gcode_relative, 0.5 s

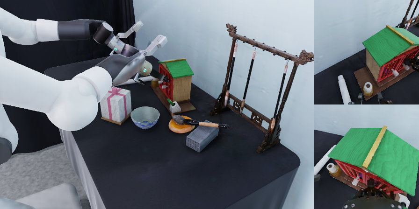R 655 70 109, 74 25 -62, 32 -95 0, 0. L 637 228 101, 65 -41 -64, -53 -85 1, 39. Camera 178 -813 621, 38 75 -54, 90 -45 0

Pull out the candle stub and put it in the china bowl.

T1 G91 G1 X-18.2 Y-0.4 Z0.3 A-0.1 B0.0 C-0.1 S0.0
T2 G91 G1 X0.0 Y0.7 Z0.4 A0.0 B0.0 C0.0 S40.0
